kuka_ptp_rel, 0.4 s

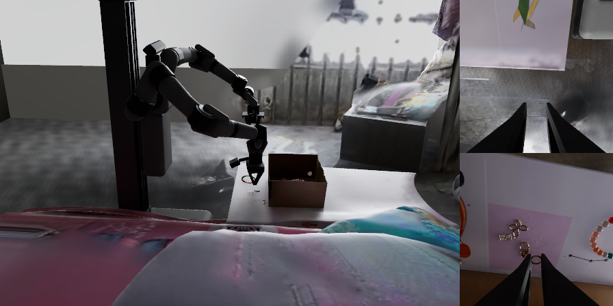R joints -56 25 -70 -81 -50 -49 -62, 411 -40 38, -1 -1 -100, -18 98 -1, 11. L joints -70 71 -75 -118 3 36 -65, 386 250 172, 0 -1 -100, -100 -1 0, 20. Camera 485 -1816 819, -10 93 -34, 99 10 0

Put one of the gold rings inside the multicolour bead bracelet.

R: PTP_REL {A1 0.38, A2 -6.98, A3 -1.83, A4 -0.20, A5 2.61, A6 4.74, A7 -5.09}
R: GRIP(9.0)
L: PTP_REL {A1 0.10, A2 2.56, A3 -0.14, A4 1.16, A5 -0.27, A6 -3.72, A7 -0.04}
L: GRIP(21.1)
